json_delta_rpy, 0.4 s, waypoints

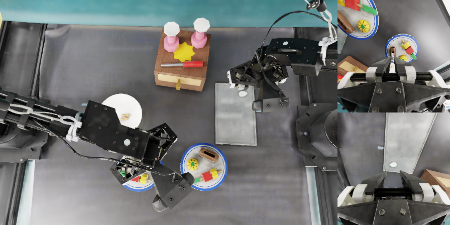R 135 -224 66, 0 0 -100, -14 99 0, 38. L -91 60 139, 4 1 -100, -67 74 -2, 5. Camera -173 1 787, 29 1 -96, 3 -100 -1

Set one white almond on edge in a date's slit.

{"right": {"position": {"x": 0.0, "y": 0.0, "z": 0.1}, "grip": 0.63}, "left": {"position": {"x": 0.9, "y": -0.2, "z": -6.2}, "rotation": {"roll": 1.1, "pitch": -0.4, "yaw": 0.0}, "grip": 0.00}}
